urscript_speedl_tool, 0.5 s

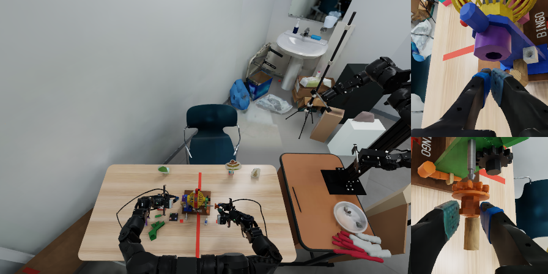R 67 1148 403, -67 48 56, 3 -75 66, 17. L -170 1144 452, 81 48 34, 0 58 -82, 0. Camera 1273, -1 78 62, 100 1 0

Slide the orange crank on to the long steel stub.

speedl(in_tool([0.002, 0.001, 0.005, 0.01, 0.02, 0.01]), a=5) # right
rq_move(255) # right
speedl(in_tool([0.000, 0.000, 0.000, 0.00, 0.00, 0.00]), a=5) # left
rq_move(255) # left
